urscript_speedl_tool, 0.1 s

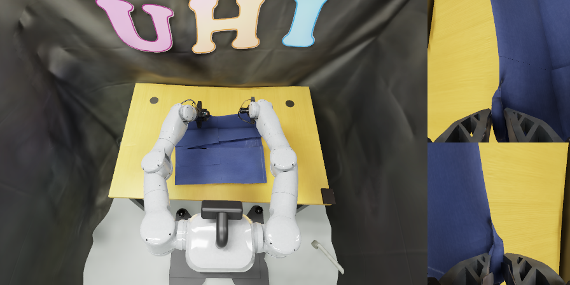R 221 1139 809, -6 83 56, 0 -56 83, 9. L -28 1157 788, 49 75 44, -2 52 -86, 10. Camera 1266, 1 88 47, 100 -1 0

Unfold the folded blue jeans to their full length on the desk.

speedl(in_tool([0.001, -0.005, 0.025, -0.02, 0.00, -0.04]), a=5) # right
rq_move(255) # right
speedl(in_tool([-0.014, 0.005, 0.021, 0.05, -0.03, 0.05]), a=5) # left
rq_move(255) # left
